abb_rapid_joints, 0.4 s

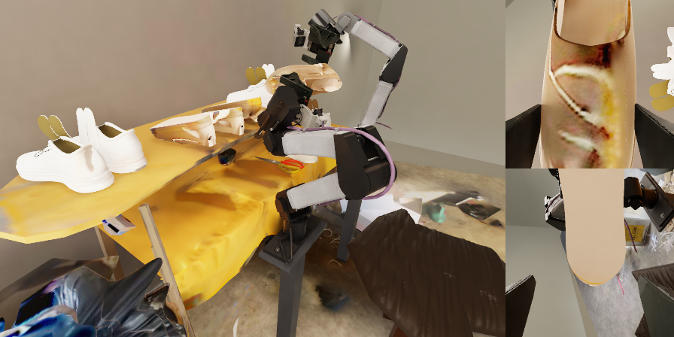R joints 15 78 106 -76 -69 25, 162 -98 495, 0 96 -27, 33 -26 -91, 86. L joints -20 40 22 56 67 72, 148 105 432, -3 -97 25, 31 -24 -92, 74. Camera -270 870 615, 53 -71 -47, -80 -60 0
T_ROB_R: MoveAbsJ [14.7,78.2,105.9,-76.3,-68.8,24.5], vmax, fine, tool0;
T_ROB_R: g_MoveTo 86.2;
T_ROB_L: MoveAbsJ [-20.3,39.8,22.0,56.4,66.9,72.4], vmax, fine, tool0;
T_ROB_L: g_MoveTo 74.0;

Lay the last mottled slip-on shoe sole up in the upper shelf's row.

T_ROB_R: MoveAbsJ [22.3,63.4,82.0,-47.6,-63.7,43.6], vmax, fine, tool0;
T_ROB_R: g_MoveTo 87.0;
T_ROB_L: MoveAbsJ [-20.3,39.8,22.0,56.4,66.9,72.5], vmax, fine, tool0;
T_ROB_L: g_MoveTo 33.0;
